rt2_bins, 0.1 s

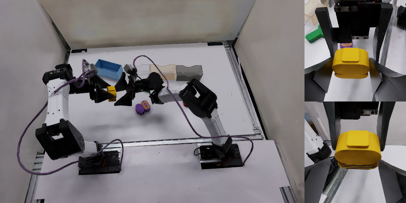R 237 195 229, -28 93 23, 92 33 -22, 85. L 248 211 268, 24 -93 -29, -93 -30 20, 63. Camera -191 27 936, 48 -1 -88, -5 -100 -2

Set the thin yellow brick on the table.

0 128 129 128 128 128 128 0 128 128 128 128 128 128 111
